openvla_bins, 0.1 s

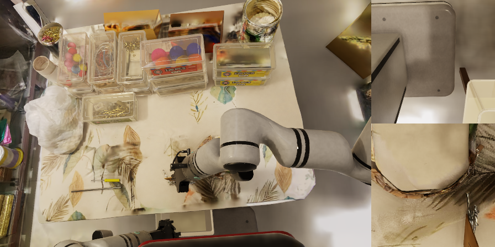R -27 142 642, -33 35 88, 7 94 -34, 1. L -25 312 681, 54 22 81, -7 -95 31, 2. Camera 715, -11 -27 -96

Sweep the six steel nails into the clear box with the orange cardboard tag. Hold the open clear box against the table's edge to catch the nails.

129 134 126 126 127 129 0 128 128 128 128 128 128 0
